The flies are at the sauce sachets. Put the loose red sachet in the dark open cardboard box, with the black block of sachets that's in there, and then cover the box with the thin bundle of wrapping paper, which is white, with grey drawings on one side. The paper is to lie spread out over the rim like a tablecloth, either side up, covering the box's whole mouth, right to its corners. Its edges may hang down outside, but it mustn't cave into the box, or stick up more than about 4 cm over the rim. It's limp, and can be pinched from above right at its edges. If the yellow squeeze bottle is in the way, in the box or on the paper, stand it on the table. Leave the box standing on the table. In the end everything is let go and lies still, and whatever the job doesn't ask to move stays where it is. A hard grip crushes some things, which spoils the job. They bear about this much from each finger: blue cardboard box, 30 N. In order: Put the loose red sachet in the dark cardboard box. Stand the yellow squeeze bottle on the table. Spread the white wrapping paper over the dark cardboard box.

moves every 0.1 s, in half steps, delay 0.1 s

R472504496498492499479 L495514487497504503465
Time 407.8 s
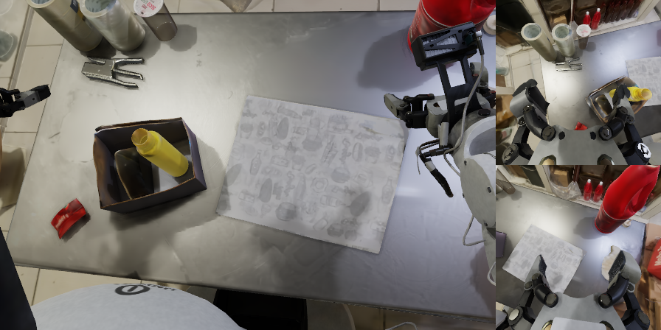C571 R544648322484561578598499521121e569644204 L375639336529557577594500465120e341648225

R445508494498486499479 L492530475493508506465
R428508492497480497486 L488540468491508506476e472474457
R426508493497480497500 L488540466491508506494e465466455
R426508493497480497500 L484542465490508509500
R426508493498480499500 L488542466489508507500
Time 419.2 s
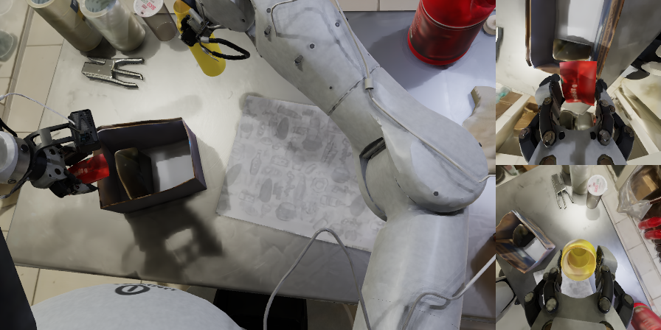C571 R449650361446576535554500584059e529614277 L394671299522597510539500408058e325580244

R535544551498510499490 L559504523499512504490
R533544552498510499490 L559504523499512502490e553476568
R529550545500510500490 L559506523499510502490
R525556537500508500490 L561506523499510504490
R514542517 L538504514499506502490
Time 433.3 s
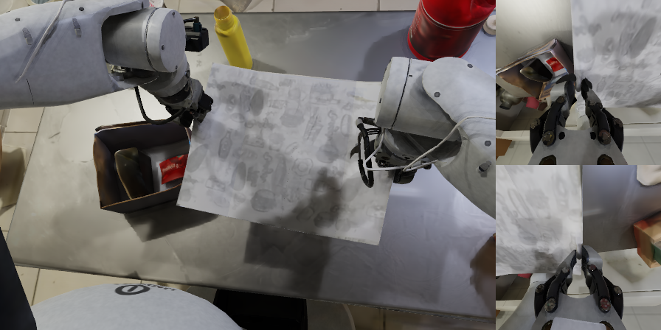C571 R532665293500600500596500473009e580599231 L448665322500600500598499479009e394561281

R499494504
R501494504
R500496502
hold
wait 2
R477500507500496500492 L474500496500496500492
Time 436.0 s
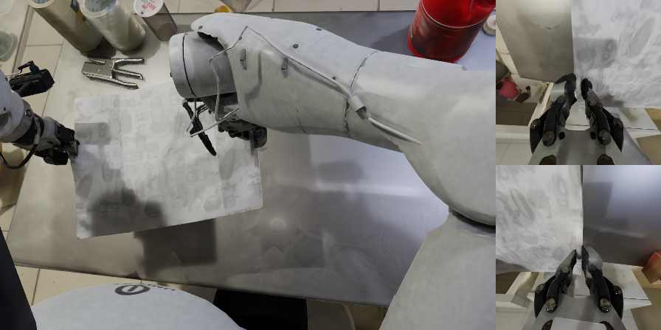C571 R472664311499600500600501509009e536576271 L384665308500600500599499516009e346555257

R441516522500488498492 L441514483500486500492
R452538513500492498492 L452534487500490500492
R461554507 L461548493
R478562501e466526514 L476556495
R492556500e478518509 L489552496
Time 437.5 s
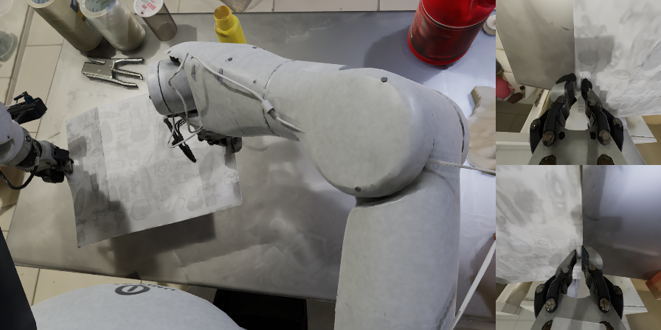C571 R459683315500600500599500515009e518583278 L371685305500600501597500523009e340564258

R500512498e485492499 L504510499
R500508500e485490499 L502504500
R503502503
hold
hold
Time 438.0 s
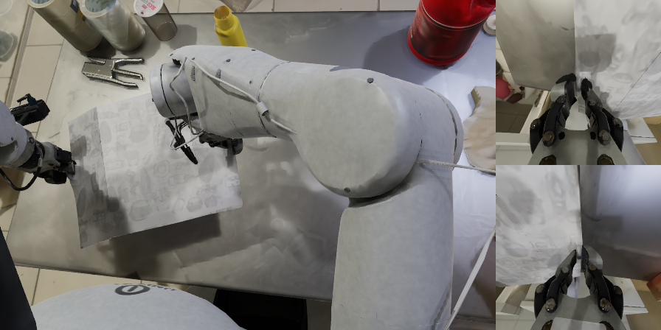C571 R459685315500600500599500515009e516582278 L371686304500600501597500523009e340565259

hold
hold
hold
hold
R498500500500498500532 L500502500500500498532
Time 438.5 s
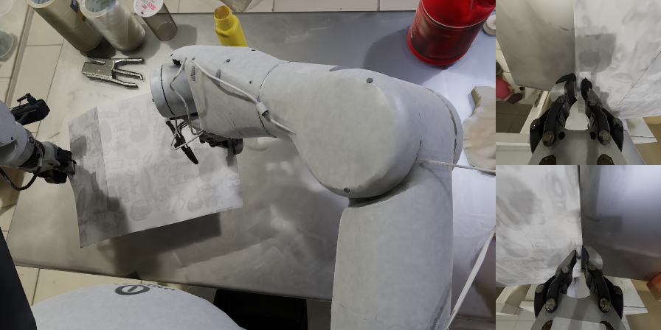C571 R460685315500600500599500515009e516582278 L371686305500600501597500523009e340565259

R498500500500498500532 L500502500500500500532
R500500498500500500526 L500502498500498500525
R500500498500500500507 L500500500500500500507
hold
hold
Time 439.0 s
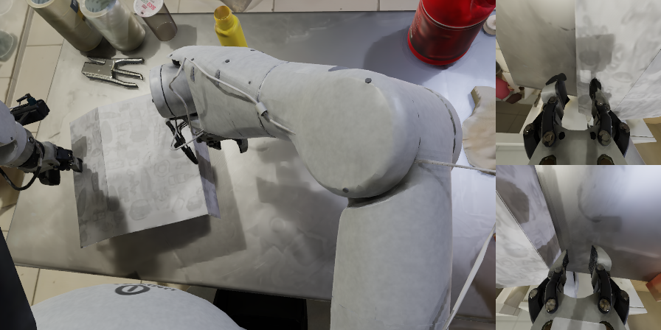C571 R459686315500600500599500516039e516582278 L371686304501600500597499523039e340565259

hold
R504468499 L496470501
R508438500 L492440500
R522416507 L478416501
R537410508 L465410498
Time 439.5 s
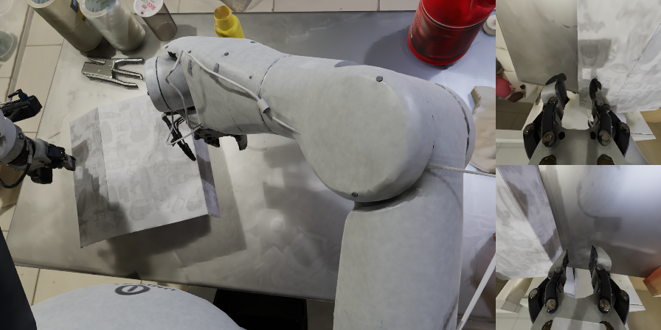C571 R461678314500600499599500516039e518577276 L370679304501600500597500523039e339562255

R539420509 L461420501
R537432510 L463432500e483482444
R522464505 L480462501e486496466
R509488504 L495486503
hold
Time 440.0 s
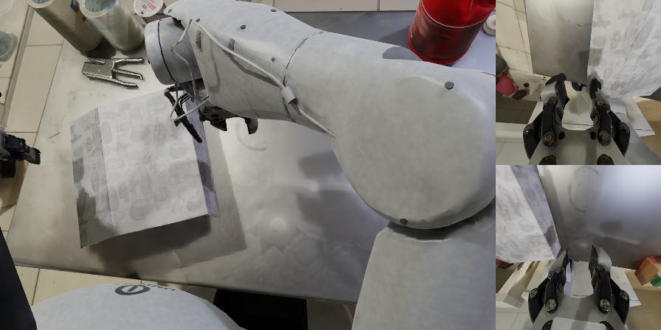C571 R468663316500600500599500516039e524567271 L363664303501600500597499523039e336556244

hold
hold
hold
hold
hold
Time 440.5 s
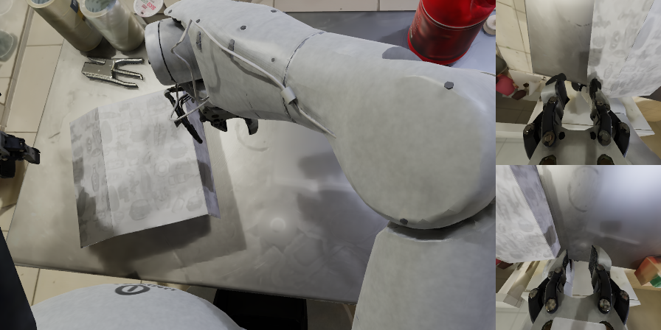C571 R468663316500600500599500516039e524567271 L363664303501600500597499523039e336556243

hold
hold
hold
hold
hold
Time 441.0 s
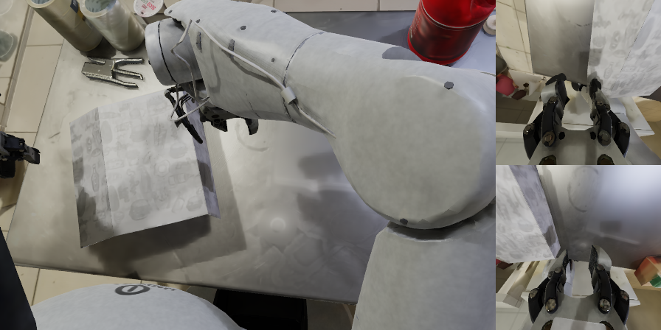C571 R468663316500600500599500516039e524567271 L362664303501600500597499523039e336556243

hold
hold
hold
hold
hold
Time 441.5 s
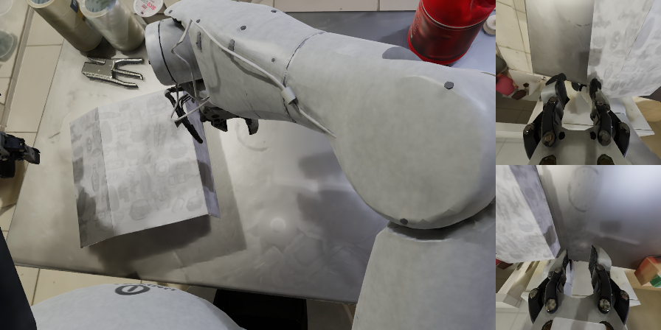C571 R468663316500600500599500516039e524567271 L362664303501600500597499523039e336556243

done
